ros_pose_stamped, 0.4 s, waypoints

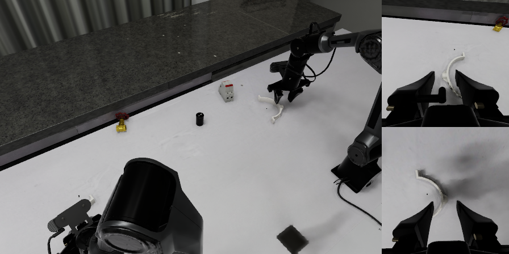R 338 -358 49, 9 -5 -99, -38 -92 1, 47. L 280 432 45, 78 11 -62, 14 -99 0, 46. Camera -126 386 711, 58 -40 -71, -57 -82 0
right_pose: {position: {x: 0.3379, y: -0.3585, z: 0.0487}, orientation: {x: 0.979, y: -0.196, z: 0.051, w: 0.017}}
right_gripper: {position: 0.0471}
left_pose: {position: {x: 0.2800, y: 0.4317, z: 0.0453}, orientation: {x: -0.898, y: -0.062, z: -0.434, w: 0.029}}
left_gripper: {position: 0.0456}

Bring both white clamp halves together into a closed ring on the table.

right_pose: {position: {x: 0.3427, y: -0.3590, z: 0.0188}, orientation: {x: 0.981, y: -0.196, z: -0.007, w: -0.001}}
right_gripper: {position: 0.0437}
left_pose: {position: {x: 0.2986, y: 0.4344, z: 0.0219}, orientation: {x: -0.898, y: -0.060, z: -0.434, w: 0.026}}
left_gripper: {position: 0.0438}
